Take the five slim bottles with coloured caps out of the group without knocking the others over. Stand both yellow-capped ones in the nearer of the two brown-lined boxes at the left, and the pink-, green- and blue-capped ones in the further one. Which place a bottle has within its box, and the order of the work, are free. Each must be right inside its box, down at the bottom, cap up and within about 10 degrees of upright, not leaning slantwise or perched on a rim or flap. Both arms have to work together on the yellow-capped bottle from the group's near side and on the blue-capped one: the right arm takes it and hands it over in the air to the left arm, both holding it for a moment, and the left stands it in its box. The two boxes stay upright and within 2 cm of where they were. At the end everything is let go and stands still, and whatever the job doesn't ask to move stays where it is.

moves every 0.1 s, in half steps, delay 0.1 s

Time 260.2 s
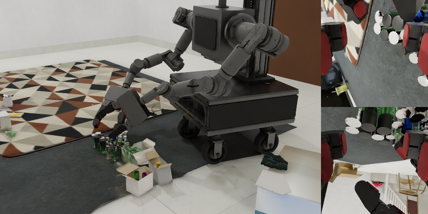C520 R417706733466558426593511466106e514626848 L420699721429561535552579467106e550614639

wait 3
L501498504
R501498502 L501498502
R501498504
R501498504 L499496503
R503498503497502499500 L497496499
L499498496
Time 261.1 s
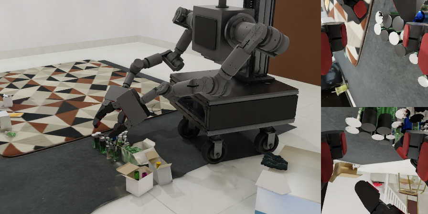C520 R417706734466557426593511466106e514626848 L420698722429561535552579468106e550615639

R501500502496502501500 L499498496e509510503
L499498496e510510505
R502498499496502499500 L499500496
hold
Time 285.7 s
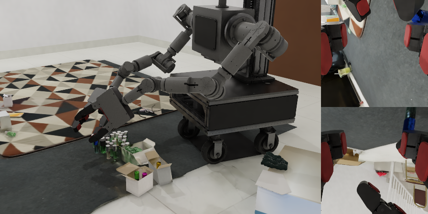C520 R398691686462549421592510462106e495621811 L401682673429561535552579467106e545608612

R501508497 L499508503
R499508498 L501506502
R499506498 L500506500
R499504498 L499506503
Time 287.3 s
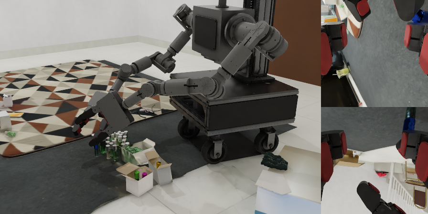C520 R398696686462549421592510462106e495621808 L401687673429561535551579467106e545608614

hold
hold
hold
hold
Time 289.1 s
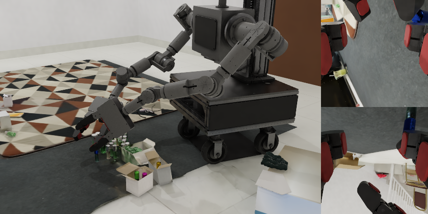C520 R398704686462549421592510462106e494619802 L401694673429561535551579467106e545608617

R499504498 L501504502
R499502498 L499504503
R501502497 L499504503
R501504497 L501504502
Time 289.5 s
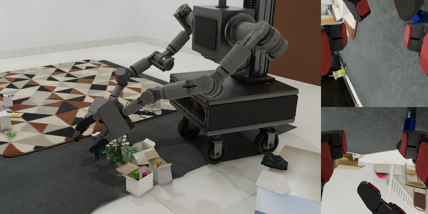C520 R398705686462549421592510462106e494618801 L401696673429561535551579467106e544608617

R501504497 L501504502
R499502498 L501504502
R499504498 L501504502
L501504502
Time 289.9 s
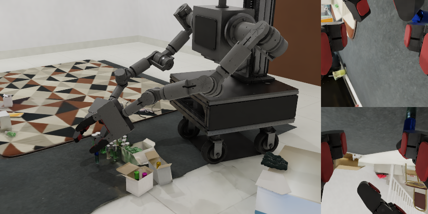C520 R398706686462549421592510462106e493618800 L401697673429561535551579467106e544608618

R499502498 L501504502
R499504498 L501504502
R501502497 L501504502
R499502498 L499502503
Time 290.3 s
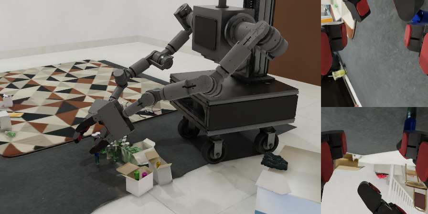C520 R398707686462549421592510462106e492617799 L401698673429561535551579467106e544607618

hold
R499496496
R501498497
hold
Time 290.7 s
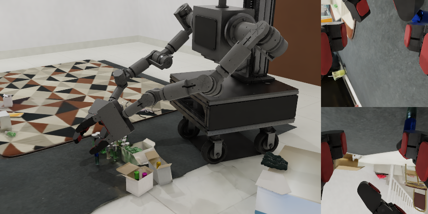C520 R398708686462549421592510462106e492616798 L401698673429561535551579467106e544607618

hold
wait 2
R499500498 L501502502
R500502500 L501504502
R500504500 L500504500
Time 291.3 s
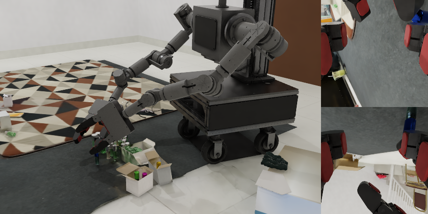C520 R398708686462549421592510462106e492616798 L401698673429561535551579467106e544607619

R499504498 L501504502
R499498496
R499500498
R499502498 L501502502
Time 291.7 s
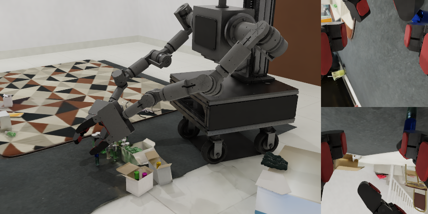C520 R398709686462549421592510462106e491615797 L401699673429561535551579467106e543607619

R499502498
hold
Re507506502
Re508508504
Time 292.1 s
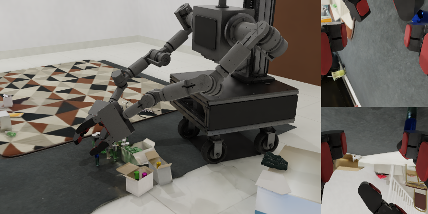C520 R398709686462549421592510462106e490614797 L401699673429561535551579467106e543607619

hold
hold
hold
R500500500e504506501 L500502500
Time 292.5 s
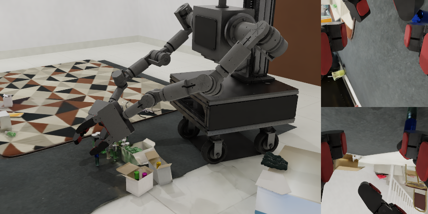C520 R398709686462549421592510462106e491615797 L401699673429561535551579467106e543607619

R502502499e502502499 L498504501
hold
hold
hold
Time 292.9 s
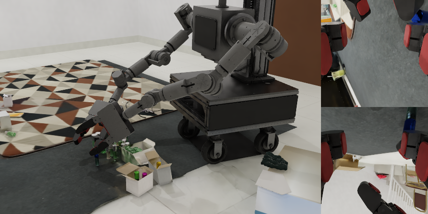C520 R398710686462549421592510462106e491615796 L401700673429561535551579467106e543606620

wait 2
R499500496 L502500499
R501500496 L504500499
R500496494e506504498
R501498496 L501502497
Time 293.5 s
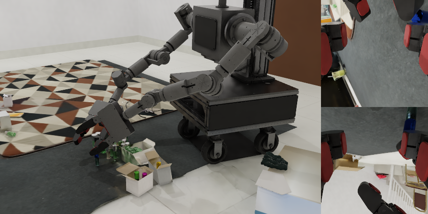C520 R398710685462549421592510462106e490615796 L401700672429561535551579466106e543607619

R503500495 L501502497
R503500495 L501500497
R503500495 L503500497
R503500495 L503502497
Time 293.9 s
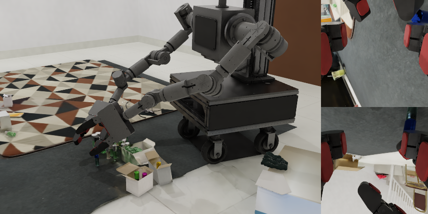C520 R398710685462549421592510462106e491615796 L401700672429561535551579467106e543607618

R501498496
hold
hold
hold
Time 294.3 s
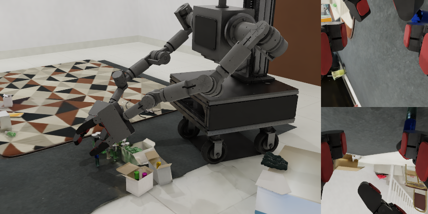C520 R398710684462549421592510462106e491615795 L401700671429561535551579467106e544607618

hold
R501498497502500499500 L502500499504500501500
R503498495504500501500 L503500497506500500500
R503498495 L503500497506498500500
R503498495 L501500497506498500500
R501498496503502501500 L503500497
